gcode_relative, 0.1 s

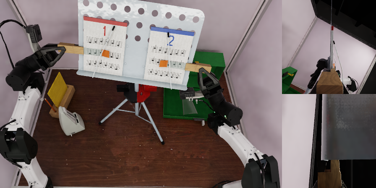R 354 -226 517, 43 53 73, -87 5 48, 26. L 407 257 558, 16 -90 41, -89 4 45, 25. Camera -123 -12 1113, 53 0 -85, 1 -100 1

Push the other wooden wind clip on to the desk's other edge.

T1 G91 G1 X0.3 Y2.6 Z-0.2 A0.0 B0.0 C0.0 S0.0
T2 G91 G1 X-0.3 Y-3.1 Z-0.3 A0.0 B0.0 C0.0 S0.0
